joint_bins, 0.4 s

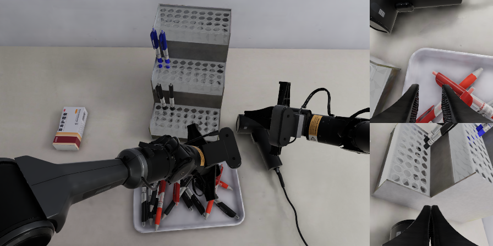R joints -1 113 -51 -83 -51 -7, 405 -124 128, 43 80 -43, 77 -7 63, 0. L joints -49 111 -63 -1 14 28, 299 -40 84, 37 -41 -84, -92 -28 -27, 23. Camera 12 5 718, 52 4 -85, 4 -100 -2

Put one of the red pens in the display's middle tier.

128 129 127 127 128 128 0 119 131 109 148 182 148 59
